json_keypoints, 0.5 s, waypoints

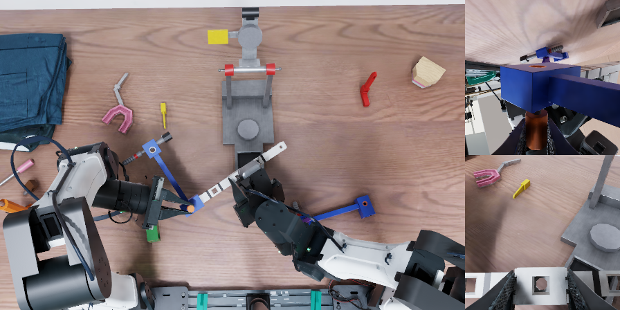R 251 41 100, 77 50 -39, 55 -83 2, 34. L 187 147 111, -9 -89 -45, 95 -21 24, 13. Camera 22 55 891, 33 0 -94, -1 -100 0
{"right": {"points": [158.5, -19.9, 146.2, 236.3, 63.1, 99.3, 266.0, 18.2, 100.2]}, "left": {"points": [197.0, 253.4, 165.1, 202.3, 143.5, 114.6, 170.8, 150.6, 106.6]}}

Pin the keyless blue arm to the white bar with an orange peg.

{"right": {"points": [160.8, -20.8, 148.5, 251.0, 45.3, 103.8, 261.4, 28.2, 103.9]}, "left": {"points": [196.9, 253.5, 167.3, 200.2, 144.5, 115.4, 174.8, 150.4, 108.4]}}
